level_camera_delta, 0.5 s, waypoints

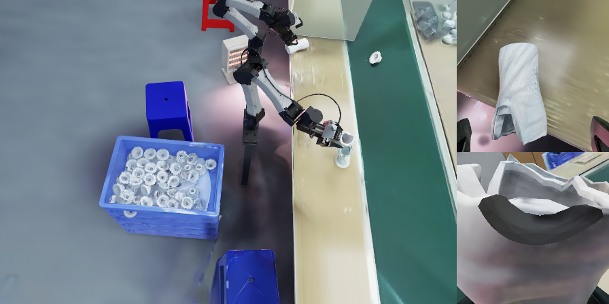R 468 1145 645, 93 25 -27, -35 37 -86, 56. L 351 1270 1359, 66 71 23, 36 -3 -93, 87. Camera 1389, 0 89 46, 100 0 0

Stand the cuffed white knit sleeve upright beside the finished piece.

R485624437443487515460 L497510509504493501499
